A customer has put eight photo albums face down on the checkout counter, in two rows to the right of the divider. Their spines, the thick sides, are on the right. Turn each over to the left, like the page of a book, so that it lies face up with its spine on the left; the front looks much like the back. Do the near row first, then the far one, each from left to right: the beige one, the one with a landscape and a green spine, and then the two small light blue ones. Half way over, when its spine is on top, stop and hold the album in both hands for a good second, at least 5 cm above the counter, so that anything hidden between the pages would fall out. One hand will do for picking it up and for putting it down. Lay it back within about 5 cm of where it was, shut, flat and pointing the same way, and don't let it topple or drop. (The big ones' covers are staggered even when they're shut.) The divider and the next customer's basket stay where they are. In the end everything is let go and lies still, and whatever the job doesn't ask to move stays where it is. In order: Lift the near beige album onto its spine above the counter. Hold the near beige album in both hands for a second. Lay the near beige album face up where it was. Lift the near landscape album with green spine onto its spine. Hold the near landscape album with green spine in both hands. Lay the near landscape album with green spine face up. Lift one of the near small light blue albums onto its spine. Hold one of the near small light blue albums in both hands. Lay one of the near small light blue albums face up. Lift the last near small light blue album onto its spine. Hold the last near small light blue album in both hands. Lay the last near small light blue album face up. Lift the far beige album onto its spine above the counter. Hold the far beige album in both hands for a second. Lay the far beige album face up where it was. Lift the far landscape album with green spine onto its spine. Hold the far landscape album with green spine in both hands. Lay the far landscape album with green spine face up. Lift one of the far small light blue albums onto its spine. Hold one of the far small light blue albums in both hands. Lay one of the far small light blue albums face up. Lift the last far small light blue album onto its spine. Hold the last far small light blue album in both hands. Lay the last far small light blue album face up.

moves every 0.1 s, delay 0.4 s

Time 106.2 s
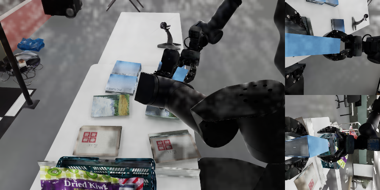C539 R537637445457525414411500545040e617565530 L531638430537559572589499455081e547568315

L493489486
L487478473
R500503506506502501490 L482471468
R501505513512505502490 L484470471
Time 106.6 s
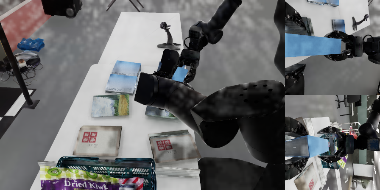C539 R537637445457525414411500545040e617565530 L530639430536560572589500455081e548568314

R503507521519507504490 L485470471
R505509527524509506490 L484470470
R507510529525510506490 L491481483
R509510527525510506490 L497493496
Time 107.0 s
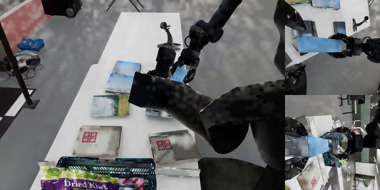C539 R537639448454530417412496547040e617562531 L525631419536560571590499455081e549563308

R508511527525510506490 L502499502
R508510526525509505490 L502499502
R507510526525510505490 L502499501
R506509526526510506490
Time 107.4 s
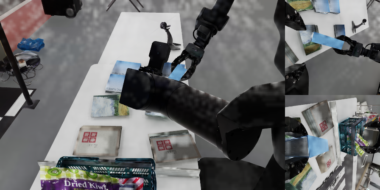C539 R537644463437553444423466555040e613544534 L520622410535560571590500456081e551558302

R506509526525510506490
R504508525524510507490
R503512526525510507490
R503517525524511507490
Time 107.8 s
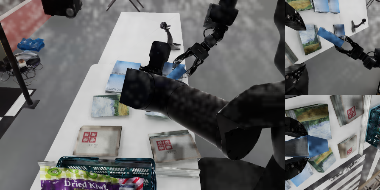C539 R539649477426563479435440547040e613541534 L520622410536560571590500455081e551558302

R502524517516508505490
R502530510510505502490
R500532507505502501490
R499534502
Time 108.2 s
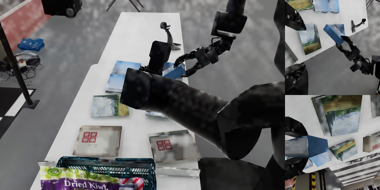C539 R541653488420559509447422532040e617554532 L520622410536560571589500455081e551558302

R499525502501500500514
R499515501501500500512
R499511501500500501521
R502515501500500500515
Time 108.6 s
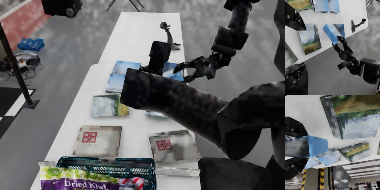C539 R541667492419554521451417525040e622573526 L520622410536560571589500455081e551558302

R501517501500500500522
R500518500500500500516e506513492
R499518501500500500518e506513491
R500518502500500500511
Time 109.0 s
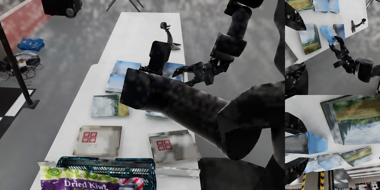C539 R542673492419554522451417525059e623578524 L520622410536560571589500455081e551558302

R500513500501498493509
R502509497502496484505
R505507495501495481500
R508507494501495481500
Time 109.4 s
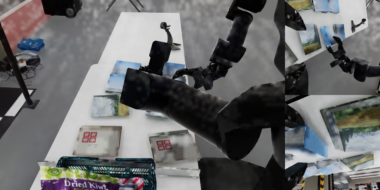C539 R541681492419554521451417525080e624581522 L520622410536560571589500455081e551558302

R511503494500497489500
R515500493
R519500494
R520501494
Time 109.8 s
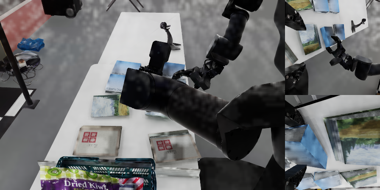C539 R543684492431570518433429521083e621580523 L520622410536560571589500455081e551558302

R512501496
R505501498
hold
hold
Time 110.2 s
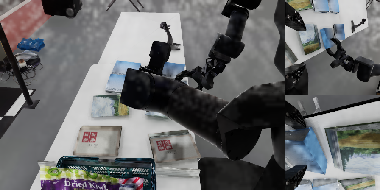C539 R549685490435574517428433520084e620578524 L520622410536560571589500455081e551558302

R499501500499500496505
R497503500498500491505
R495505500497500489511
R495506500497500489509
R499504500498500493507
